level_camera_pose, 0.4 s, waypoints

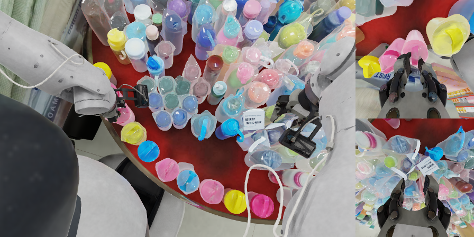R 282 637 106, -13 96 -23, -87 0 49, 50. L -204 793 160, 0 100 1, 15 1 -99, 14. Camera 944, 0 99 17, 100 0 0
R570659276487596477413500549050 L449698290500600501515501401014

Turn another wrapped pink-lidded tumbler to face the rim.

R570659276487596477413500549051 L449699289500600500552500415000
